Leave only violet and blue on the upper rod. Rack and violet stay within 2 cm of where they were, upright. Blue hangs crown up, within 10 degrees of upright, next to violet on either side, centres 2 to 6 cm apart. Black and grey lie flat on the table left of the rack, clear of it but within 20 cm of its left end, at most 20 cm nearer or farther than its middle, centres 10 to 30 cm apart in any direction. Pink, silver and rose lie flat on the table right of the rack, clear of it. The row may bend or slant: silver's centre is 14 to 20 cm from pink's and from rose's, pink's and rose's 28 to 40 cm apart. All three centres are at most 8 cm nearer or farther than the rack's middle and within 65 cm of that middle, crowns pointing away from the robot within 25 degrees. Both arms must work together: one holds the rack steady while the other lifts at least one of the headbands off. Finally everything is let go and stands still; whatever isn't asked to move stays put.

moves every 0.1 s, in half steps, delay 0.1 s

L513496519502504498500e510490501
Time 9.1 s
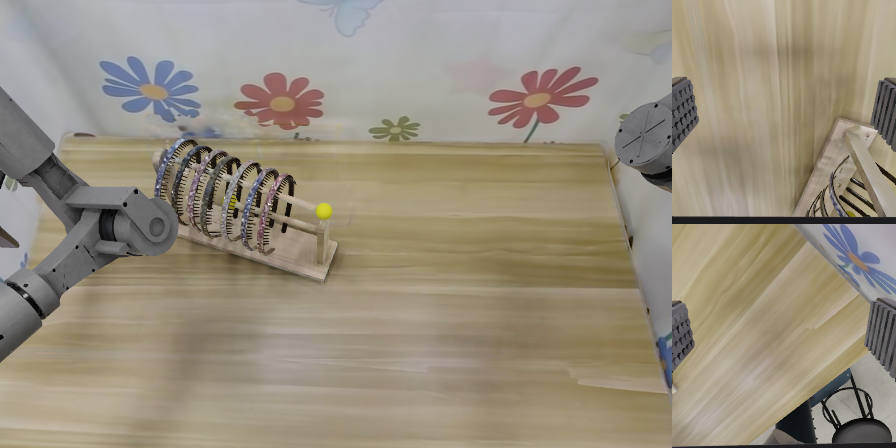C561 R605626342502600502567500425081e575606327 L396665340502600502505498600083e434641326

L552486565506518494500e536470500
L603470609509532487500e562444498
L649460624513540483500e576430493
L661458604511538481500e569436487
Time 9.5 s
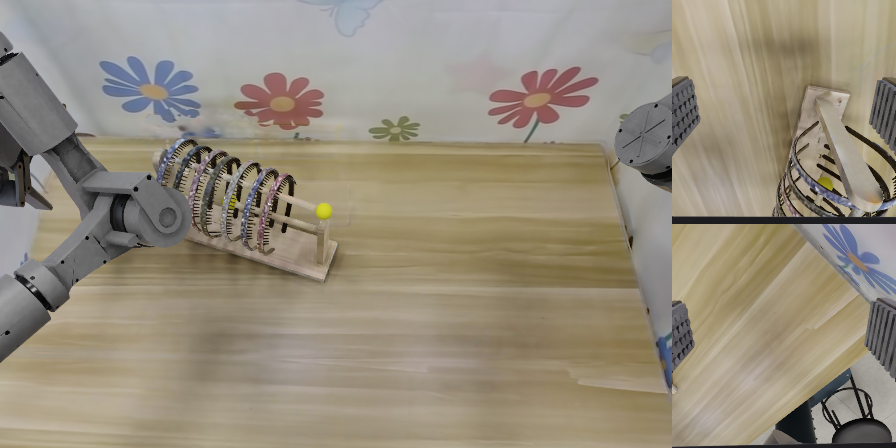C561 R605626342502600502567500425081e575606327 L410662356509599506518492598082e441634326

L620468562507526486500e545456489
L554486523504512494500e520482495
L514496505
hold
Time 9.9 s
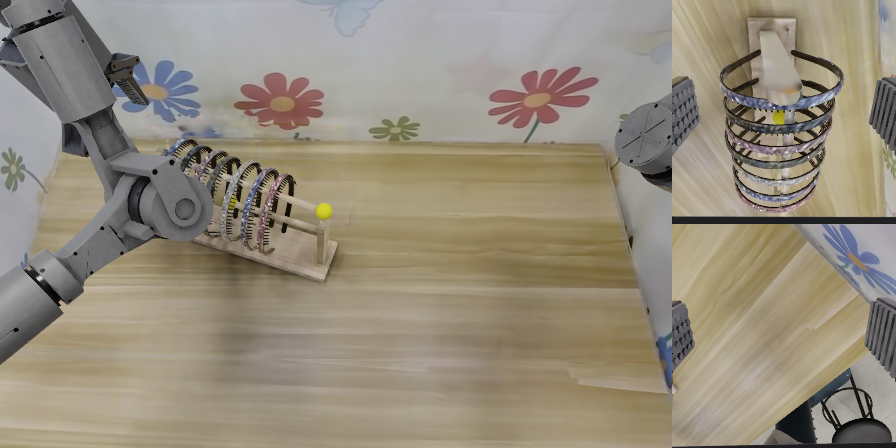C561 R605626342502600502567500425081e575606327 L429656368518598509531485594082e450626324

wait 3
R498494502502494494495 L504512500500502500495
R494488504503490488495 L506524500500502500495
R490486505503488488495e441480484 L506530500500500500495
R492490503501490490493e435476482 L504524500500500500493
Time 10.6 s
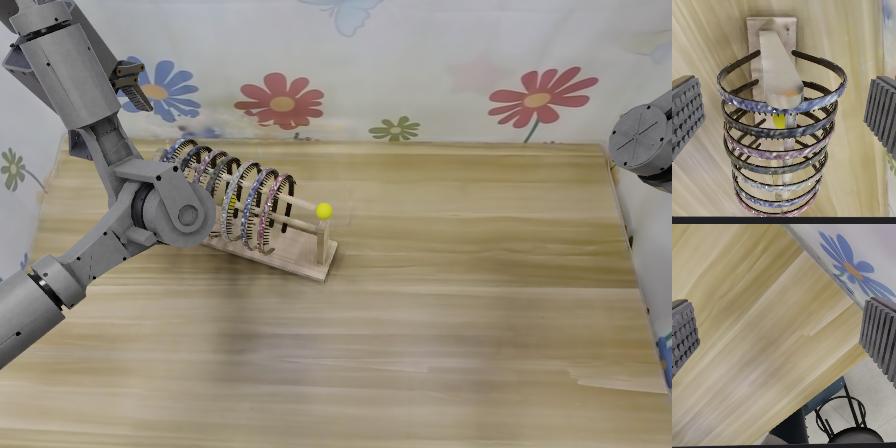C561 R606624342510599504570496429075e571605326 L430660368518598509532485594076e450629323

R486490503501488492493 L504524500500500500493
R490488505503488488495 L506526502500500500495
R492486505503488488493 L506528502498500500493e486534493
R492490505503490490493e469496488 L502524500500500500493
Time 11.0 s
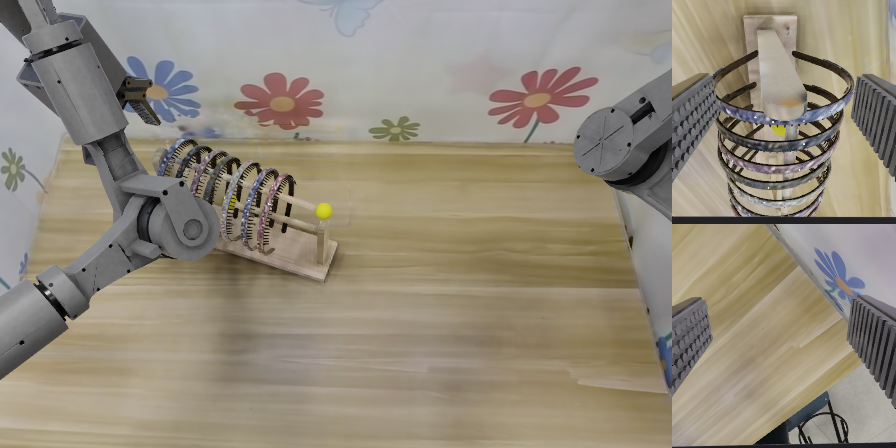C561 R604621343517598506575491435067e562603323 L432665368518598509532485594068e450633321

R494490504503492490495e471496488 L502522500500500502495
R490490503501490492493 L504520500500500502493
R494492502501492492493 L502520500500502500493
R496492502501494492495 L500518500500502500495
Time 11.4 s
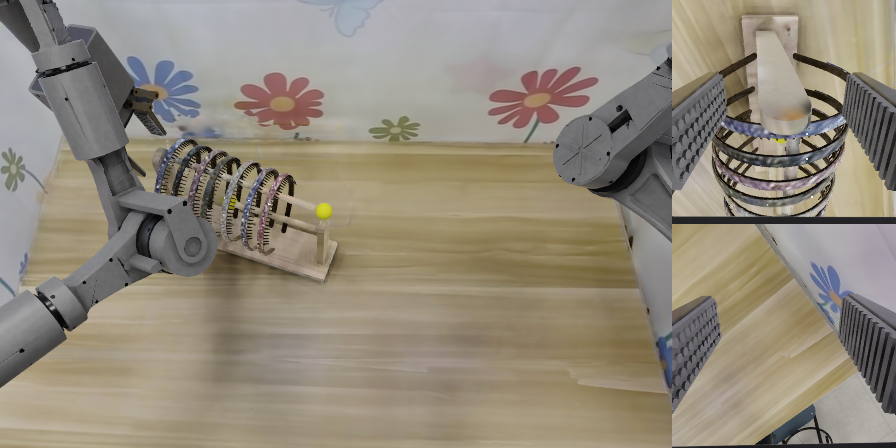C561 R603620344522597509578488439058e558603322 L432668368518598509532485594058e447638320

R494494502502492494493 L502516502500500500493
R494494502502494494493 L502514502500500500495
R498496500502498496495 L502510500
R498494502502494494493e508510503 L500504500498500500493
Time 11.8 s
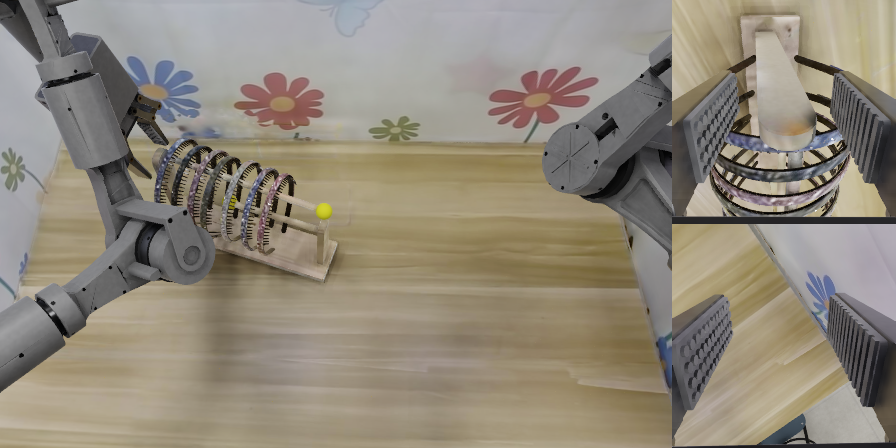C561 R602618344526596511580485442047e556604321 L433671368518598509532485594048e446641319

R496492502501492492493e508512501 L500500500500500500493
R498492502501494492495 L500500500500500500493
R496494502502494494493 L500500500500500500493e486510503
R496494502502494494495 L500500500500500500493e482512503
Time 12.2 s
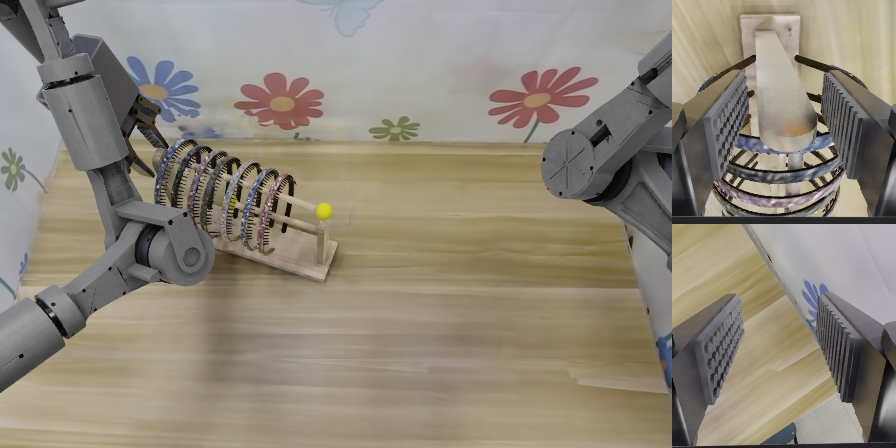C561 R601616345531594514582481446038e556605320 L434672368519598509532486593038e445642319

R496494502502494494495 L496502500500500502493
R496496502502496496500e508508503 L500500500500500500493
R496496502502496496500e512508505 L502500500500500500495
R500496502502496494500 L502500500500500500495
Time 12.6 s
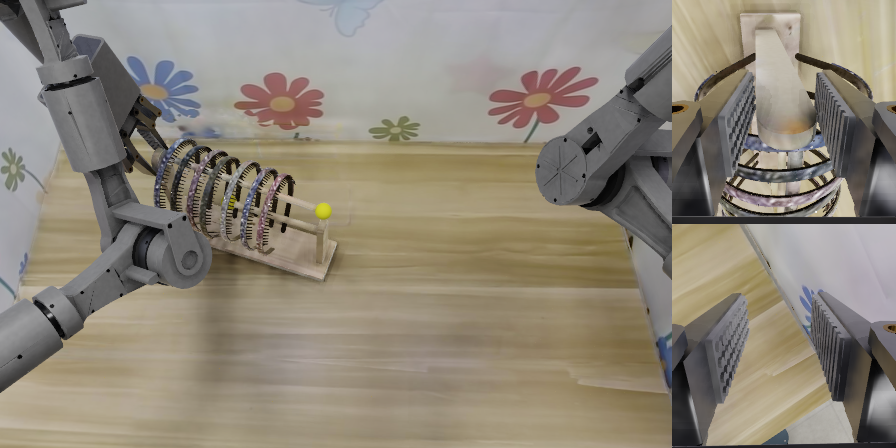C561 R600616345534593516583478449032e555606320 L433672368518598509532486594032e444643319

R498496500500496496500 L502500498500500500507e482512503
R498496500500496496500 Le480512503
R498496502 L496502500
R498496502502496496500
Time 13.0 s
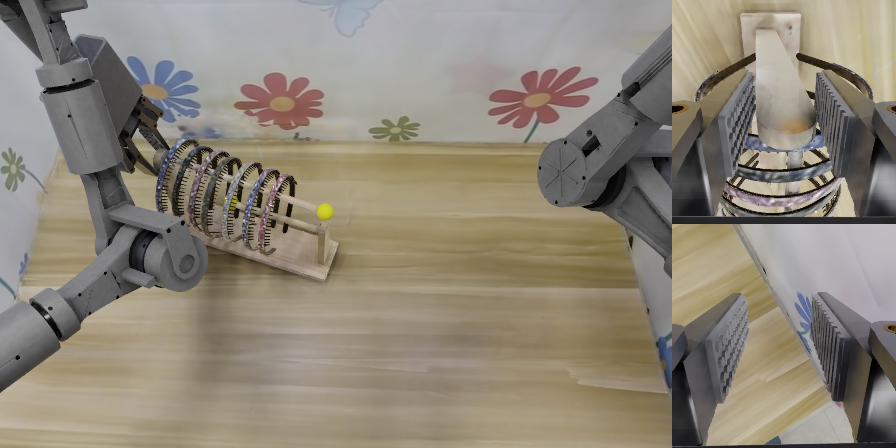C561 R600615345536592517584476451032e556607320 L433672368518598509532486594032e442644320

R498496500502496496500
R496496500502496496500e510506503
R496496502e512506505
R500496502502498496500 Le482510503
